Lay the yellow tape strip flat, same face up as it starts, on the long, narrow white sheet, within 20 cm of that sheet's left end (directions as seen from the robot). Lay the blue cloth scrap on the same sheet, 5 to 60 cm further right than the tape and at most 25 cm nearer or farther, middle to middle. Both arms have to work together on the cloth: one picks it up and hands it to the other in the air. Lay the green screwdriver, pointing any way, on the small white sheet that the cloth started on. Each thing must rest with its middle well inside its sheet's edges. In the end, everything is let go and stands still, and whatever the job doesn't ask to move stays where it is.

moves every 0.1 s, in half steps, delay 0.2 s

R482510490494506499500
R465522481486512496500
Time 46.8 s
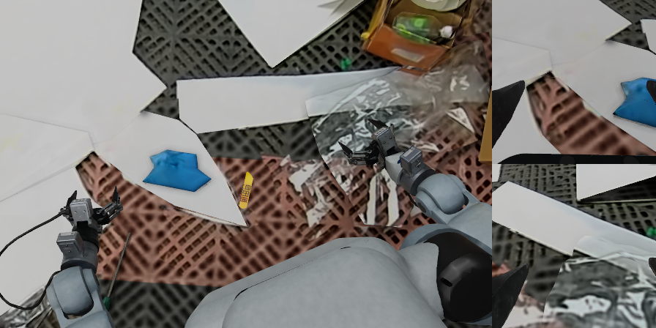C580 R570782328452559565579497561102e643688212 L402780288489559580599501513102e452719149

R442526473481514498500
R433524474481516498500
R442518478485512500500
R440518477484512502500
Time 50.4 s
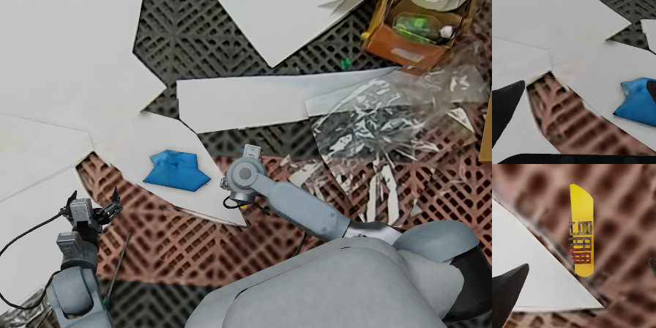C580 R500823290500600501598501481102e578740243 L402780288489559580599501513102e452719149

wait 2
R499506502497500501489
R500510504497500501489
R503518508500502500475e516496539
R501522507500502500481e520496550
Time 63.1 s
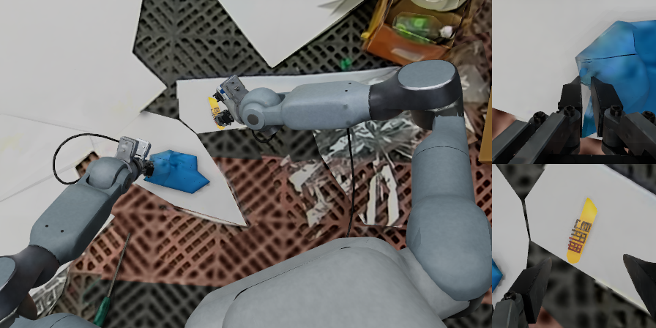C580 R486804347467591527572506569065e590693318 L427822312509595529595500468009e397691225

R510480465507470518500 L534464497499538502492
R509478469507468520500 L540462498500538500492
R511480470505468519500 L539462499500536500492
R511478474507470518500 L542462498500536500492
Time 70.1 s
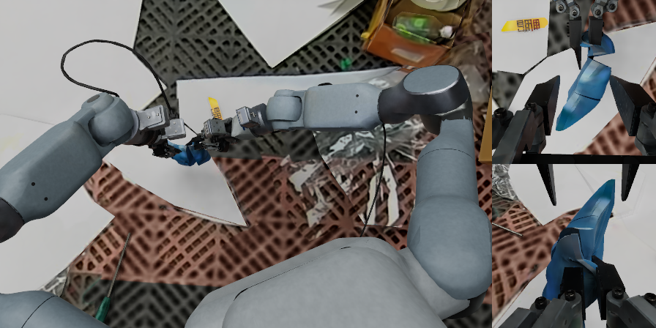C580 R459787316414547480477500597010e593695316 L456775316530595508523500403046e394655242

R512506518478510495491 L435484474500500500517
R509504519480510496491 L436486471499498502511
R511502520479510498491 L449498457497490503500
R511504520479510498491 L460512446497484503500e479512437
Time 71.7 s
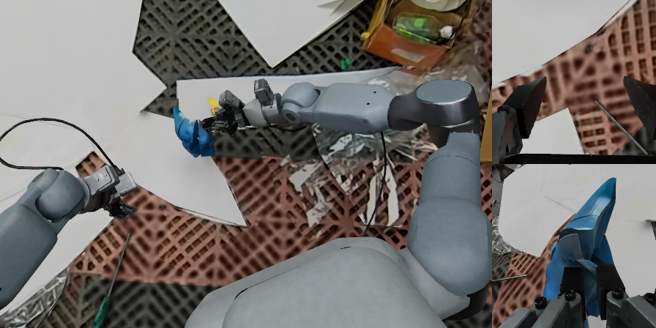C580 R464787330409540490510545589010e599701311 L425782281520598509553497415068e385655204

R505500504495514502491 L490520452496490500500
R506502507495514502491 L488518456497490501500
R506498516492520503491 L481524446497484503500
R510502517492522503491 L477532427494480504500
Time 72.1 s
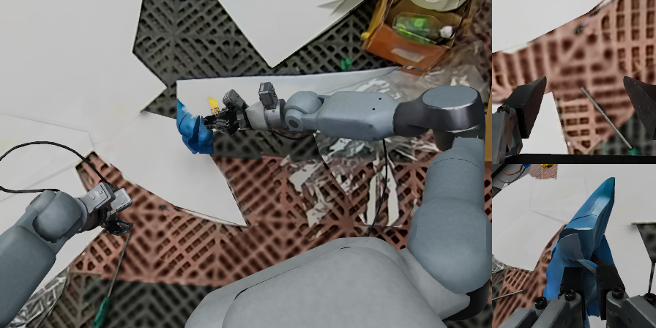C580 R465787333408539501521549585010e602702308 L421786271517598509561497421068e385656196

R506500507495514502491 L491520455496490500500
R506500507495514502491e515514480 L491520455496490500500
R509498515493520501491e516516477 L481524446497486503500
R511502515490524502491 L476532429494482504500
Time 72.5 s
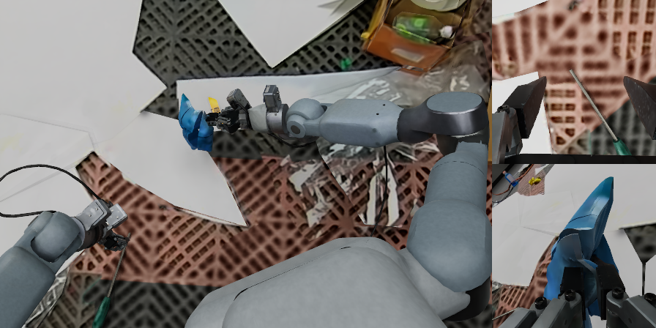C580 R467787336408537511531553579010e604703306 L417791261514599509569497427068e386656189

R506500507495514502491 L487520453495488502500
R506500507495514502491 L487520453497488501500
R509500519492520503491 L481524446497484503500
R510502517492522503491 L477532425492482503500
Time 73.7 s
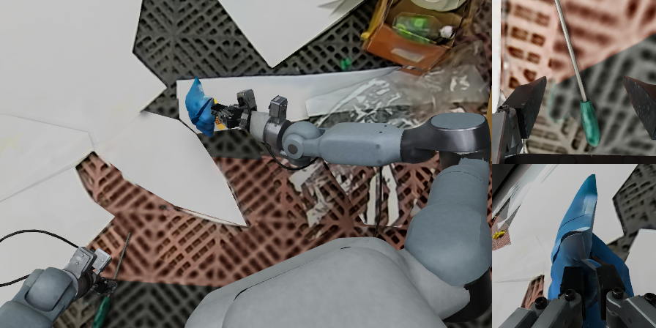C580 R472787346418537543557560557010e608710298 L405804231506600505587497451068e389655174

R502500505499514502491e497518481 L483520449497488503500
R502500505499514502491e495520481 L482520451497488503500
R510502517498522499491 L480526444497486503500
R508502517497526501491 L470530427494482504500
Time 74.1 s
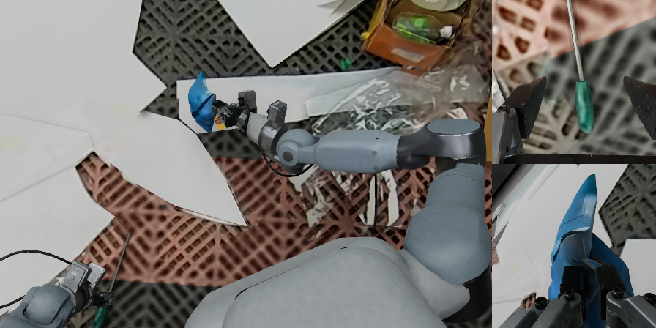C580 R473787350424537554564560549010e606713295 L401808221503600504592499460068e390654172

R509498519499530502491 L471530429494482504500
R514502523500534500491 L472528434494484504500
R517504520499536502491e469546454 L485516459495492502500
R520506519499536502491e465552444 L494506482
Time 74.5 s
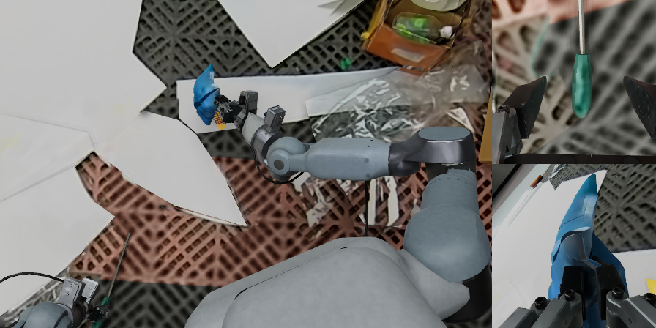C580 R476787355437537568572560534010e603717292 L396813209500600502596500472068e390654172

R544522519497524501491
R559528521498510499491
R560526523e530506465
R557524515e532510455
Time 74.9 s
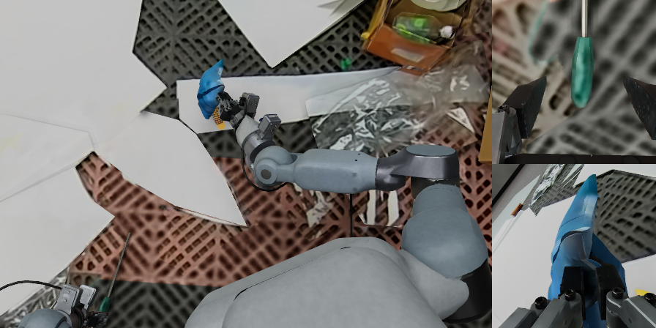C580 R481789359450537579577561520010e599724285 L395815205500600500596500474068e390655172

R564530508
R564532508
R561534509
R561534509e525504461
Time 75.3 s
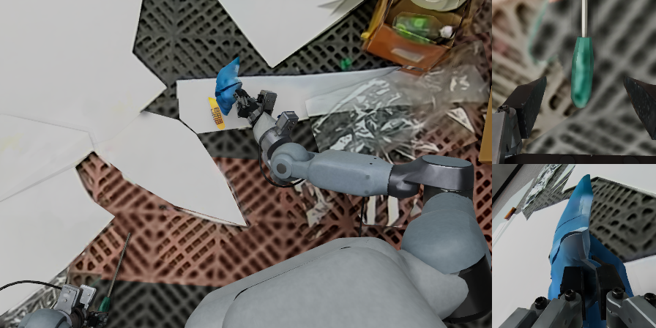C580 R493793363452537579577560519010e606724279 L395815205500600500596500474068e390655172

R560534508e523508456
R561542504
R559546504
R557546505
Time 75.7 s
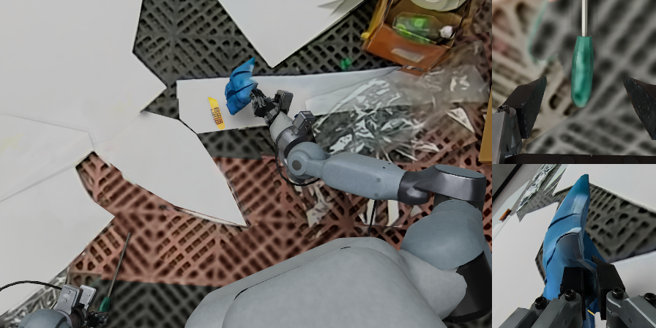C580 R503799364451536580577561519010e610724273 L395815205500600500596500474068e390655172

R554548506e502510470
R552552505e497514466
R552554500
R544550499
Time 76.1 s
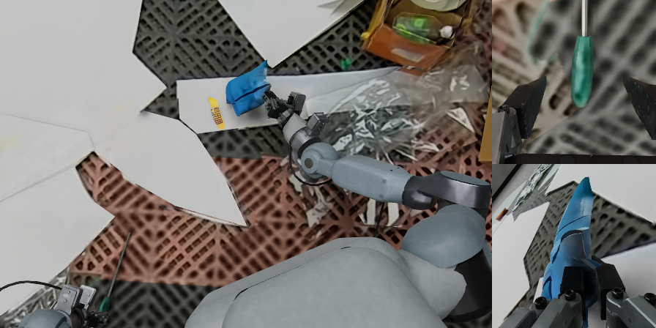C580 R513807366451536579577561520010e612725270 L395815205500600500596500474068e390655172

R532544501
R529540499
R524530499e489512480
R518524499e487512479
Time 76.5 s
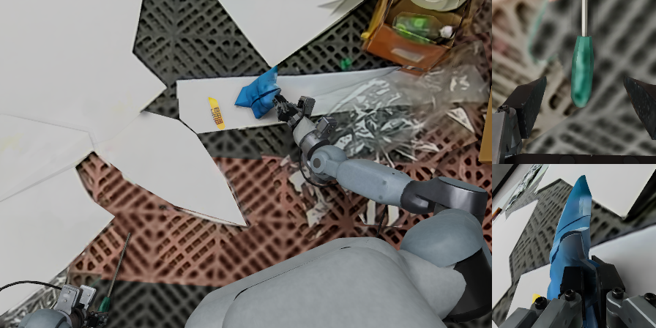C580 R520816366452537579577560519010e610727267 L395815205500600500596500474068e390655172

R516524498
R514522497
R512518498
R509516499
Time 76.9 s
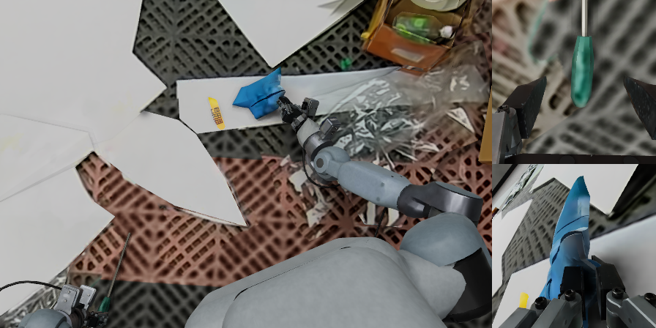C580 R523820366452537580578560519010e608729264 L395815205500600500596500474068e390655172

R509516499
R509514499
R506510501
R504504502e494506489
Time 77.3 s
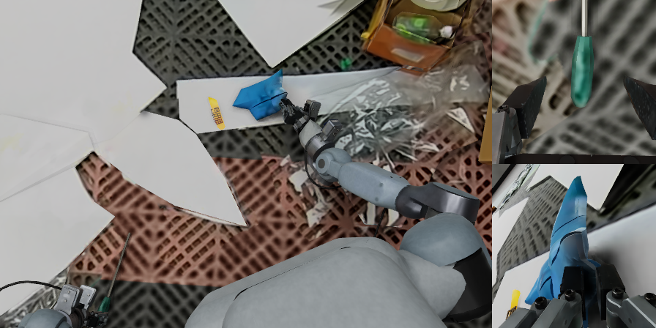C580 R525824366452537580578560519010e607729264 L395815205500600500596500474068e390655172

Re494506489
hold
R500504496
R498502495
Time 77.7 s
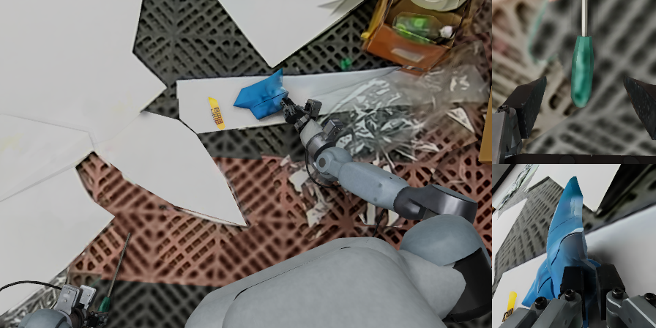C580 R526824367452537580578560519010e606730263 L395815205500600500596500474068e390655172

R500502496
hold
hold
hold
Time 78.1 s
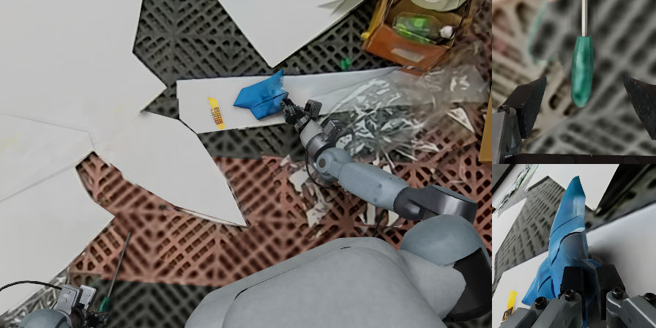C580 R526824366452537580578560519010e606730263 L395815205500600500596500474068e390655172

hold
R500500500500500500531
R500500500500500500531
R499500502500500500525
R499500502500500500508
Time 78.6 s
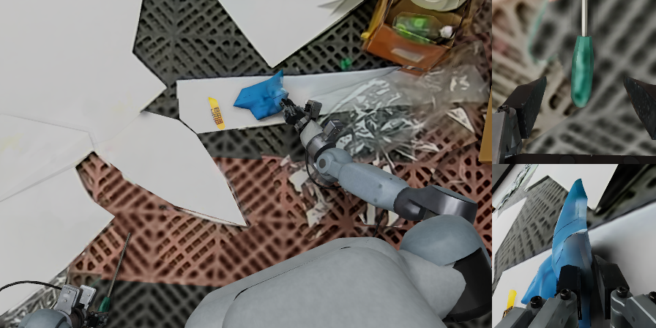C580 R526824366452537580578560519023e606730263 L395815205500600500596500474068e390655172

hold
hold
hold
hold
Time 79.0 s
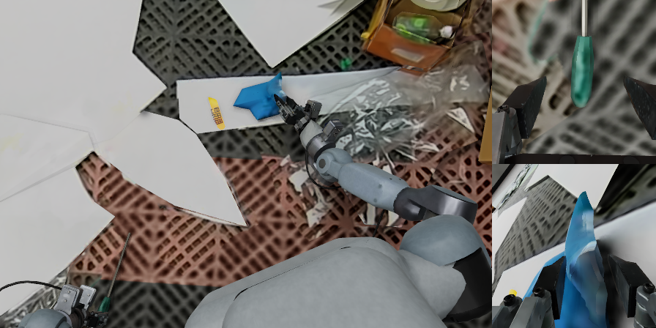C580 R526825366452537580578560519039e606730262 L395815205500600500596500474068e390655173

R515490480 L499518497500502500500
R531482459 L500538496500506500500
R543480444 L498542488499506502492
R545480441 L497536486499504502492
R544478443e548478449 L499534487498504499494
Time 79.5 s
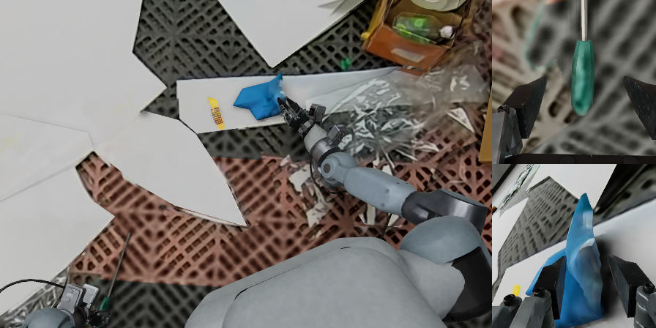C580 R529822361452537580578560519039e611728259 L395819206500600501596501471067e389657177

R529488462e527488457 L499522493
R527478466499502502509 L497520497
R531458463500500500509 L497526497
R536456457500500500506 L499528497
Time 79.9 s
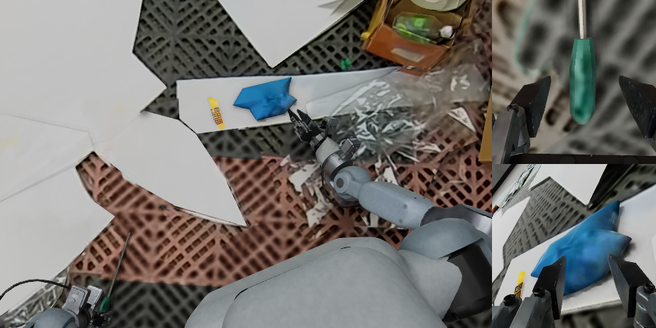C580 R536818352452537579577560519040e620724251 L395825204500600501595500469061e387662184

R520444469500500500521e543466464 L498526495
R509442480500500500520e534470467 L498524495
R506442492501502503514 L497522497
R506456492 L496516498
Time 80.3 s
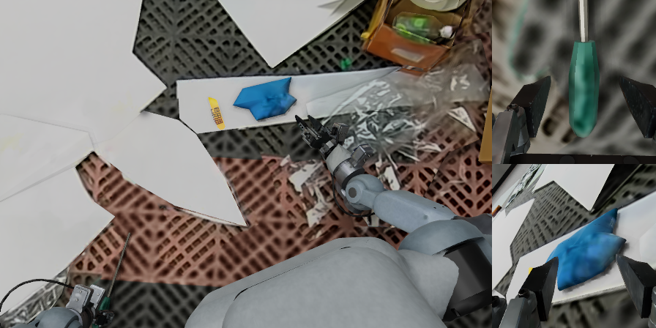C580 R541809345452537579578560519059e629717247 L395831204500600501595500469061e387666189

R503470493 L498510499e503510499
R504476495500500500512 L499504502
R504478495500500500512e509490480
R503480497500500500508e506494476
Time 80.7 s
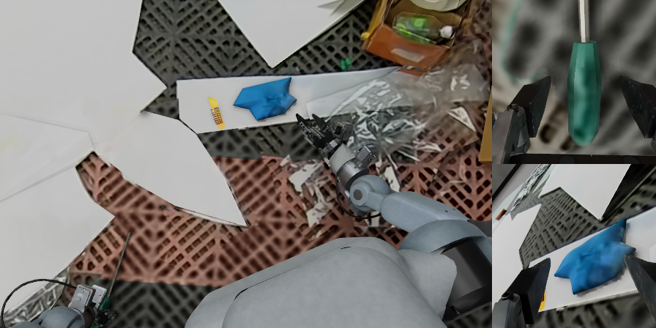C580 R542801344452537580577560519069e633713244 L395834204500600500595500469061e387668191

R505484498
R503484497
R504484495
R504486495
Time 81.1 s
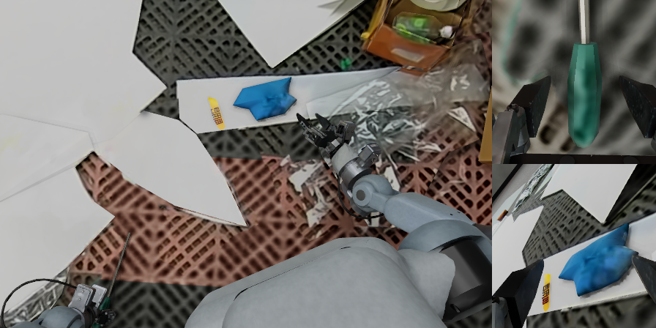C580 R542797343452536580577560519079e634712242 L395834204500600500595500469061e387668191

R503488497e504496486
R503494499e499500487
hold
hold
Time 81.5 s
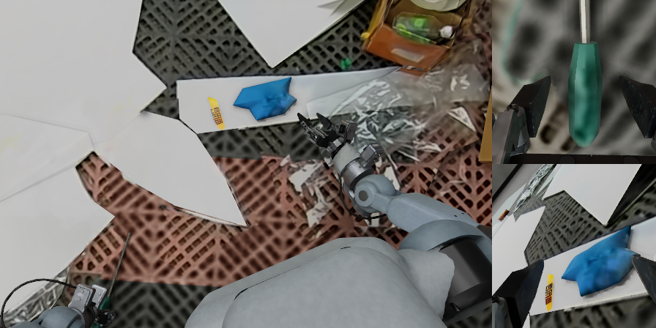C580 R543795343451536579577560520079e636710241 L395834204500600500595500469061e387668191

hold
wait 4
L500500500500500500460
L500500500500500500460
L500500500500500500460
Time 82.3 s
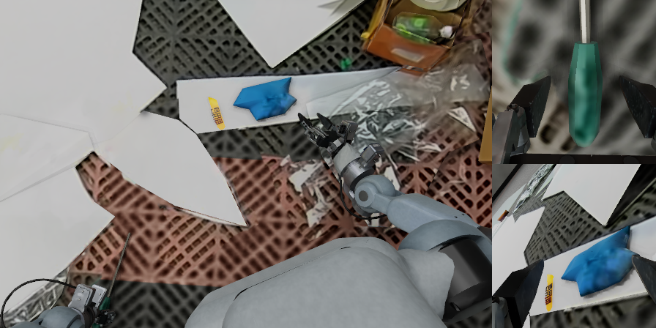C580 R543795343452537580577560519079e636710240 L395834204500600500595500469055e387668191

L500500500500500500470
L500500500500500500473
L500500500500500500473
L500500500500500500473
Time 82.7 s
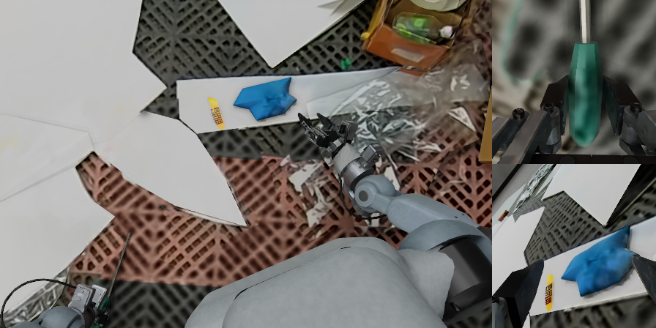C580 R543795343452537580577560519079e636710240 L395834204500600500595500469028e387667189

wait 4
L503474503
L505446509
L519420528
L532408542
L542432564505492498490
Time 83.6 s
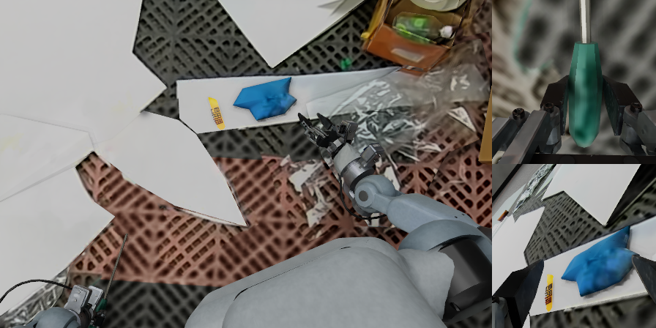C580 R543795343452537580577560519079e636710240 L394826203499600499595501469028e387663185

L549462575505482498490
L549476573503480499490
L546486570503482499490
L546494570503484499490
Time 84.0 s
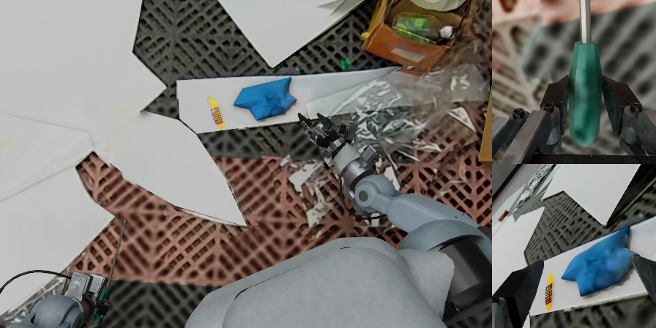C580 R543795343452537580577560519079e636710240 L401815213499600499598501478028e388657178

L545496567501484498490
L533498545501490498490
L531498544503490499490
L537498551500484500490
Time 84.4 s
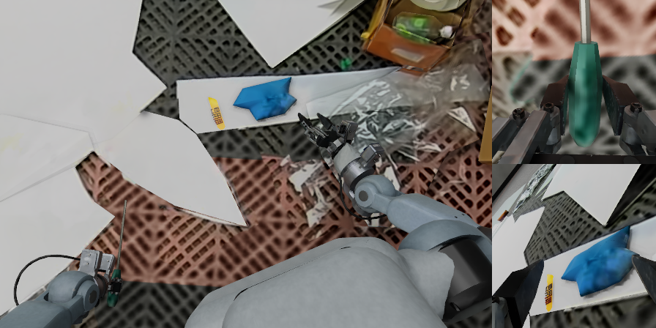C580 R543795343452537580577560519079e636710240 L409813226499600500600501491028e387661185

L549498569503484499490
L533498549503490499490e500520526
L532498542501490498490
L537498551500484500490
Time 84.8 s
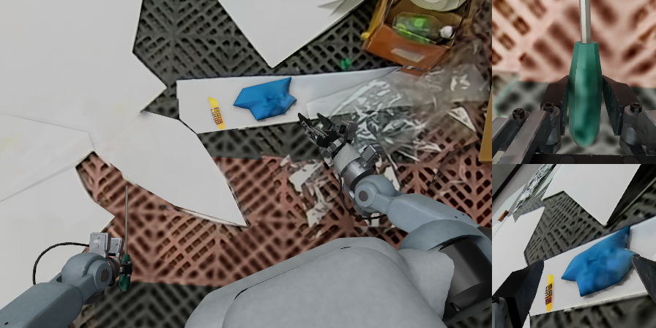C580 R543795343452537580577560519079e636710240 L415813236499600500600501502028e386664192

L545498569503482499490
L530498547501490498490
L528500542500490500490
L530500552499484502490
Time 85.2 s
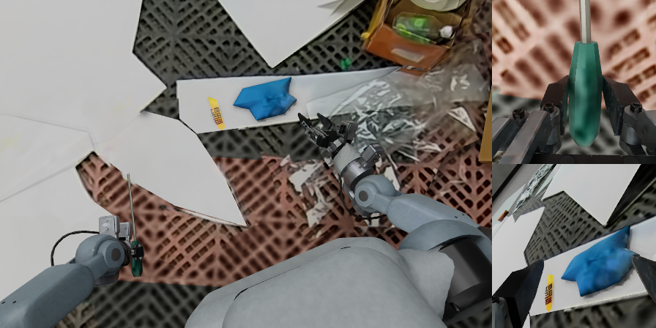C580 R543795343452537580577560519079e636710240 L423813245500600500599500513028e386669199

L545498569503482499490
L528498547503488499490
L526500541500490500490
L533500551499484502490
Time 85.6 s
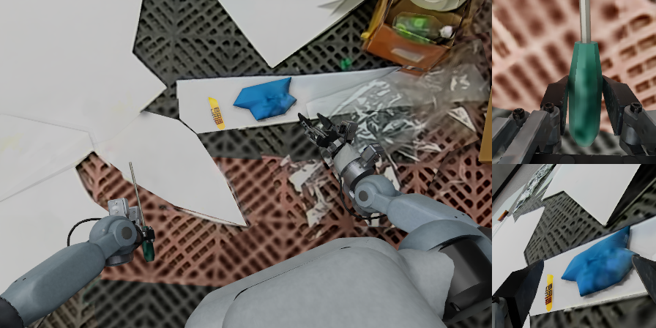C580 R543795343452537580577560519079e636710240 L429813255500600500597500523028e387673208

L544498571502482501490
L526498546503488499490
L523500542502488501490
L532500548500482500490
